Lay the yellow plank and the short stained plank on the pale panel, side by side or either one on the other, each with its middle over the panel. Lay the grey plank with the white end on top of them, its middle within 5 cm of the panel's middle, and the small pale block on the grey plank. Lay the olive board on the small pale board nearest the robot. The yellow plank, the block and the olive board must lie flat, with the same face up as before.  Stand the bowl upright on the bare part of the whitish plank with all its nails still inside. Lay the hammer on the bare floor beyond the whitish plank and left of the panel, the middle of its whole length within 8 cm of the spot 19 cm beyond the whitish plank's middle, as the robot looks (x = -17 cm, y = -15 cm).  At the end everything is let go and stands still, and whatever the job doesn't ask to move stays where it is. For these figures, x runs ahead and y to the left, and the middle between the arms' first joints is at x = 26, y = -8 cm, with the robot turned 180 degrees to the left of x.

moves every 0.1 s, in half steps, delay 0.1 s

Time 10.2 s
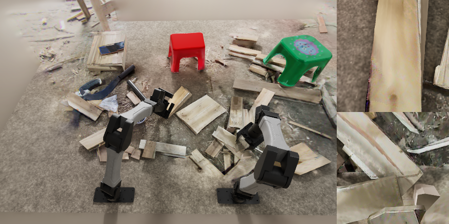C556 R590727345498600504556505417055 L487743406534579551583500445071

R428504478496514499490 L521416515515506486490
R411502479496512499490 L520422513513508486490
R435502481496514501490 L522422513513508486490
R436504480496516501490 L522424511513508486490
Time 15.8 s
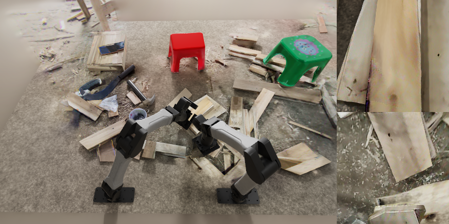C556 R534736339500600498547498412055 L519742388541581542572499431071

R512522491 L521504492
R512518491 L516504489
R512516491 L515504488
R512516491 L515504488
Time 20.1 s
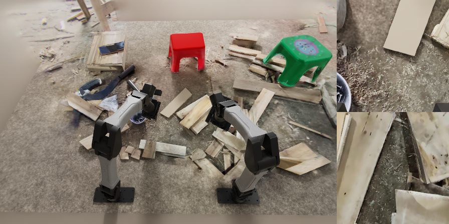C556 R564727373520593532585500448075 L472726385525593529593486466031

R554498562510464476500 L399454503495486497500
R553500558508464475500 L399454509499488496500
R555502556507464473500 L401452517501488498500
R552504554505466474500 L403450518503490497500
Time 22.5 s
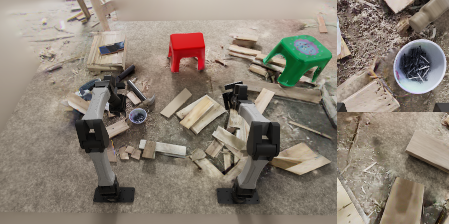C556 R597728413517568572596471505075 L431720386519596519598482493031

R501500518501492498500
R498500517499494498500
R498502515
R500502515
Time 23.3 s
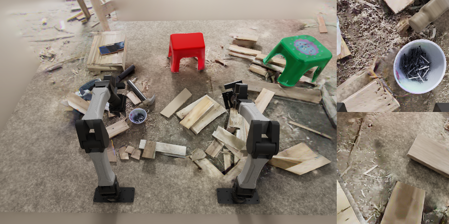C556 R597727415515567573595470508075 L431720386519596519598482493031

hold
hold
hold
hold
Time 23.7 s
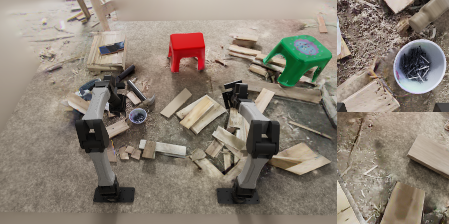C556 R597727415515567572595470508075 L431720386519596519598482493031

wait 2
R500510485494502500500 L503512512501500498500
R500522471485504500500 L506524521503500495500
R500528461479504499500 L512540536504500491500
R499528459478504502500 L516552543505500488500
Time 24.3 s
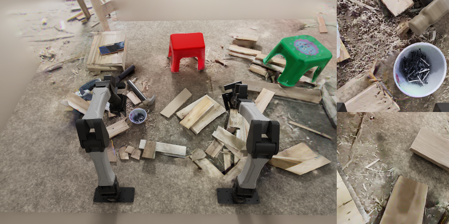C556 R597730412515572568595471510075 L431722389520596520598481492031

R498524463482504501500 L517550539503500489500
R497520468484502502500 L514542527501500489500
R499514475488504501500 L514536519499500490500
R501510479491504498500 L514532519499500490500
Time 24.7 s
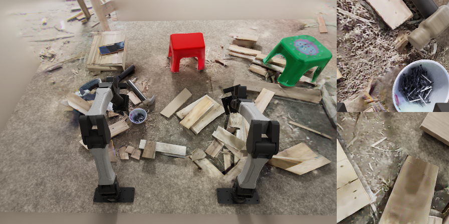C556 R597734405514580558596474513075 L433729395524594522597477491031

R511502489497514497500 L514532515499500490500
R518498491501524496500 L514534513497500490500
R523498487504538499500 L515532510497500490500
R524500483504550501500 L517536508497502488500
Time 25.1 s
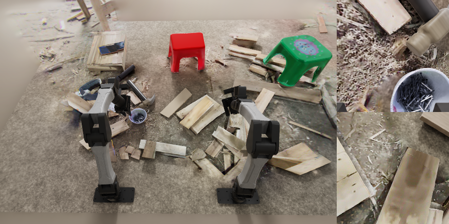C556 R597735403517581556596474510075 L435734397528594521596473490031

R519502478504554505500 L517536508497502488500
R516506475502554508500 L516536506497502488500
R511504480505552509500 L511528503496502493500
R508504483506550509500 L506518500496500495500
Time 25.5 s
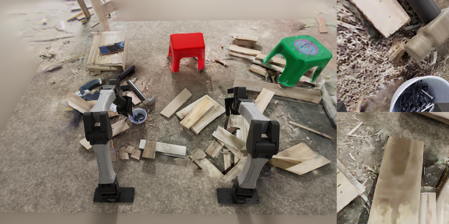C556 R600736400526582550597477489075 L437739398533592519594469490031

R507502488508544508500 L504510499
R508502490508540506500 L502504501
R506500492505528503500 L502504501
R506500492504520501500 L502504501
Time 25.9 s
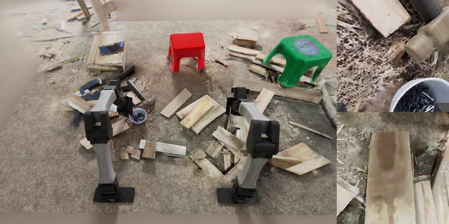C556 R600736398531583547594483469075 L438740398534592518594467490031

R507500496501514498480 L500504500499500498469
R507500496501510498480 L500504500500500500469
R507500496501508496487 L500502500500500500481
R507500496501508496488
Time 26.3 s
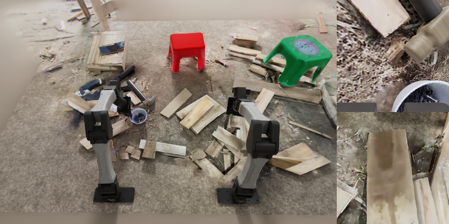C556 R600736398532583547593483467067 L438740398535592518594467490003

R505500496501506498488
hold
hold
hold
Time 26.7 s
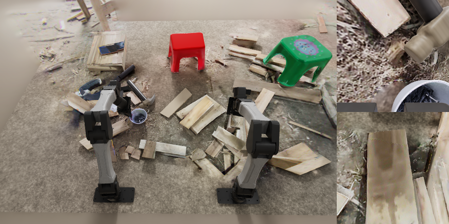C556 R601736398534582546592482464067 L438740398535592518594467490003

R498492499 L500490500
R497482497 L500478500
R498466499 L500458500
R498450499 L499440504
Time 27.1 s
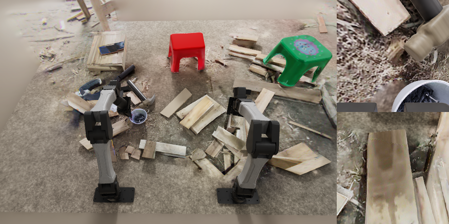C556 R601736397534582545591482463067 L438739398535592517594467490003

R497438505 L498432509
R499428511508498500490 L498432509506500500497
R498434515510498499490 L500452506
R498442517512498499490 L499472504
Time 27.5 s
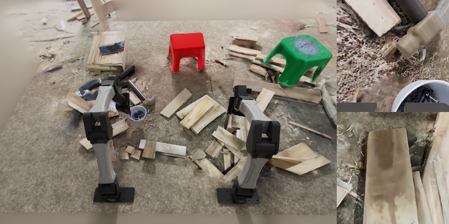C556 R601733395534585541591480464067 L438731398535592517594467490003

R500452515512498499490 L501484502
R499456513512498499490 L500486500
R499456513512498499490 L500486500
R497456513512498499490 L500486500
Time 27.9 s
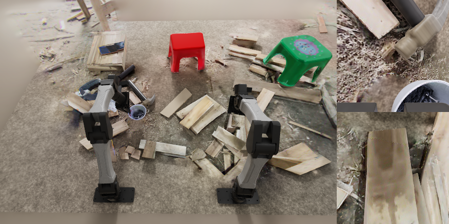C556 R601732396534584541591481464067 L438730399535592518594467490003

R499460511510498499490 L501488502
R500470508508498500490 L500490500
R499486502 L500492500
L500492500
